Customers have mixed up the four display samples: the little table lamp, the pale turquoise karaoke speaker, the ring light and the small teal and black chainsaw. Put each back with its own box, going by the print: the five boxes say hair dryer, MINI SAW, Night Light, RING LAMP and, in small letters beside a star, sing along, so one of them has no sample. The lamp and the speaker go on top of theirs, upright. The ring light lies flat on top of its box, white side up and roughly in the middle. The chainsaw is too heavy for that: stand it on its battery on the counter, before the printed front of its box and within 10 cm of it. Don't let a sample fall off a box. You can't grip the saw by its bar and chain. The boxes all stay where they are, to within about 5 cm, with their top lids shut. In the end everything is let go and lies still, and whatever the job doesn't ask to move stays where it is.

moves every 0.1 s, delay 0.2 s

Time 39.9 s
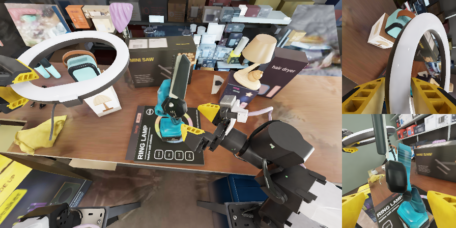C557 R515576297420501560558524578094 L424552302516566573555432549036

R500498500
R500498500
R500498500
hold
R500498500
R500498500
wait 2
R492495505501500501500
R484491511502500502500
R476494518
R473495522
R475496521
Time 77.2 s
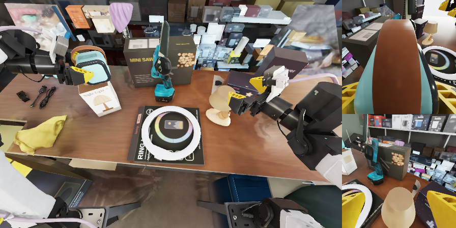C557 R561575323450516585585491551094 L436575346587535533534504406064

R550505483492515501500 L568500467498511494490
R553504486491518501500 L565507464497512495490
R555499488491520500500 L562510462496512496490
R552494488493518498500 L560512461497512496490
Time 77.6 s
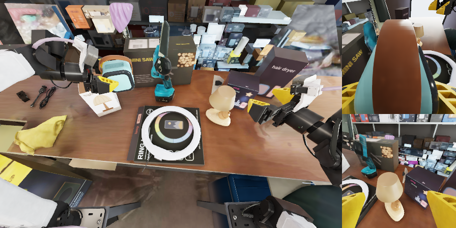C557 R575576316463524590592499538094 L456578337591534524523506403064

R550495490493516497500 L558513462498512496490
R532497495496510496500 L558517461497513496490
R516500500498504496500 L558520463496514497490
R506505502498500497500 L555527465495513498490
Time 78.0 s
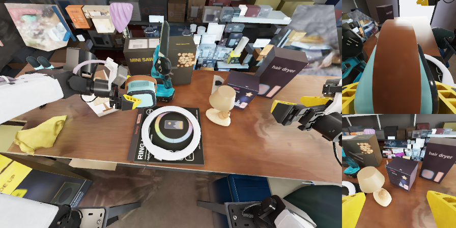C557 R593573310484532593599502516094 L479589324594533509508504400064

R506507502 L553533469495513498490
R505506502 L541543476494510499490
R505506502 L530551482493507500490
R504506502 L516547489494504500490
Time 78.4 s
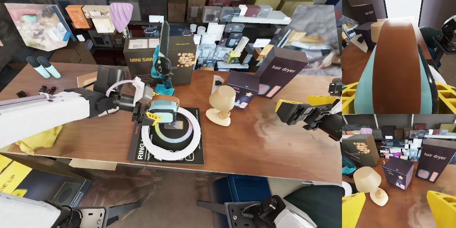C557 R593574311485533593599501516094 L497599313595532496494504400064

R504506502 L509540494496503500490
R504505502 L505530496497502499490
R504506502 L504524496498502499490
R504505502 L502522496496501501490
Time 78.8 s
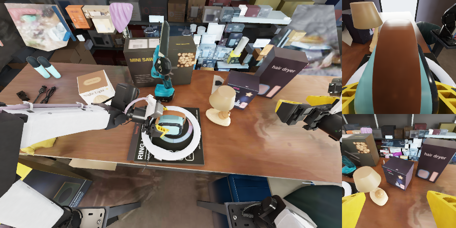C557 R593574311485533593599500516094 L500614311594533493493500400064

R504506502 L501524497495500503490
R504505502 L502513498497501501490
R504505502 L503507497498502499490
R504506502 L503506497
